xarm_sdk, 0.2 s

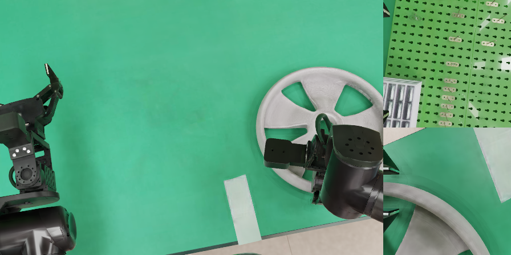R 407 -291 23, 1 0 -100, 95 -31 1, 45. L 641 254 260, 99 8 13, 6 -99 11, 107. Camera 27 32 1233, 42 -7 -91, -15 -99 0
right.set_servo_cartesian([406.8, -291.0, 22.7, 179.4, -0.1, 71.7])
right.set_gripper_position(359)
left.set_servo_cartesian([641.0, 254.4, 260.2, 40.4, -79.8, 143.7])
left.set_gripper_position(850)

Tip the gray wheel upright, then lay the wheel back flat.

right.set_servo_cartesian([406.4, -289.6, 21.5, 179.6, -0.5, 71.2])
right.set_gripper_position(0)
